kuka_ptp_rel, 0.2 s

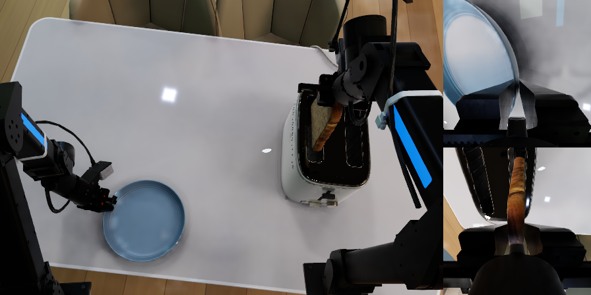R joints 0 85 71 -53 4 7, 345 -293 334, 34 -11 -93, 18 98 -5, 19. L joints 8 140 50 -14 26 32, 230 226 25, -18 -43 -88, 33 82 -47, 7. Camera -4 0 940, 39 -8 -92, -8 -99 5

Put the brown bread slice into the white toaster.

R: PTP_REL {A1 0.06, A2 -0.01, A3 0.10, A4 -0.14, A5 0.09, A6 0.07}
R: GRIP(0.0)
L: PTP_REL {A1 0.00, A2 -0.10, A3 -0.06, A4 -0.05, A5 0.00, A6 0.00}
L: GRIP(0.0)
